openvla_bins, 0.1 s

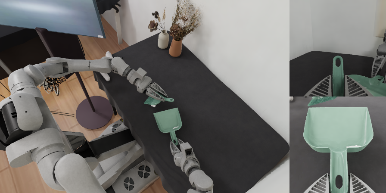R 164 248 1100, -22 -35 91, 97 -21 15, 30. L 108 6 1126, 81 57 -15, -57 69 -43, 19. Camera 1113, 0 -53 -85

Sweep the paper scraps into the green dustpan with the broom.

124 129 130 120 130 127 0 129 128 128 128 128 128 0
